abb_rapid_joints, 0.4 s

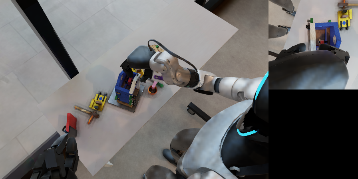R joints -46 -14 31 -10 -77 42 68, 331 -31 171, -9 25 -96, 94 34 0, 30, tips -21 68 129, -22 104 123, -51 43 53. L joints -5 71 -13 18 0 -50 60, 291 253 299, 66 -75 -8, 16 4 99, 30, tips 20 61 127, 16 93 124, 47 33 51. Camera 134 191 719, 28 -30 -91, -73 -68 0
T_ROB_R: MoveAbsJ [-45.6,-14.2,31.4,-9.5,-77.2,42.0,68.0], vmax, fine, tool0;
T_ROB_R: g_MoveTo 29.6;
T_ROB_R: Set_thumb [-20.6,68.1,129.4];
T_ROB_R: Set_index [-21.5,103.7,123.5];
T_ROB_R: Set_middle [-50.6,42.7,53.3];
T_ROB_L: MoveAbsJ [-5.2,71.3,-13.5,17.7,-0.5,-50.4,60.1], vmax, fine, tool0;
T_ROB_L: g_MoveTo 30.4;
T_ROB_L: Set_thumb [20.0,60.9,126.8];
T_ROB_L: Set_index [15.7,93.0,124.4];
T_ROB_L: Set_middle [47.2,33.2,50.8];

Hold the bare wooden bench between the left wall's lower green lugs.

T_ROB_R: MoveAbsJ [-40.5,-20.4,15.6,-11.9,-72.6,48.0,65.6], vmax, fine, tool0;
T_ROB_R: g_MoveTo 76.7;
T_ROB_R: Set_thumb [-21.9,55.8,131.1];
T_ROB_R: Set_index [-24.5,113.1,125.1];
T_ROB_L: MoveAbsJ [-2.0,77.8,-5.5,-7.2,27.4,-37.9,66.8], vmax, fine, tool0;
T_ROB_L: g_MoveTo 25.7;
T_ROB_L: Set_thumb [19.9,62.2,126.5];
T_ROB_L: Set_index [15.5,92.5,124.3];
